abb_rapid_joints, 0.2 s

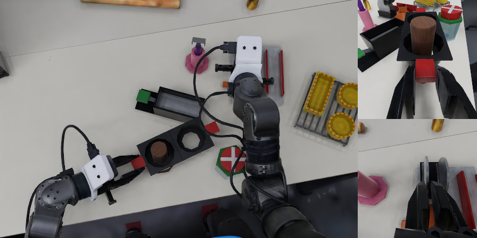R joints -50 0 -18 10 4 68 -17, 431 -172 59, 75 -17 -64, -22 -98 0, 3. L joints -12 56 -20 -4 -37 -1 -54, 245 88 73, 24 -91 -34, -97 -25 -1, 22. Camera 77 36 958, 26 -5 -96, -20 -98 0
T_ROB_R: MoveAbsJ [-49.8,-0.1,-18.2,9.8,4.0,67.6,-17.0], vmax, fine, tool0;
T_ROB_R: g_MoveTo 2.6;
T_ROB_L: MoveAbsJ [-12.1,56.4,-20.0,-3.9,-36.7,-1.2,-54.4], vmax, fine, tool0;
T_ROB_L: g_MoveTo 21.9;

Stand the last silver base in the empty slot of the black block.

T_ROB_R: g_MoveTo 17.0;
T_ROB_L: g_MoveTo 7.5;
